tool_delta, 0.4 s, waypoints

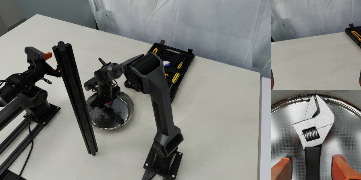R -127 764 593, -8 99 7, 68 0 73, 44. L -334 588 711, 52 18 84, 84 7 -53, 100. Camera 797, 1 74 67, 100 -2 0

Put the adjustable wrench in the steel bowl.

R469498408500501501501
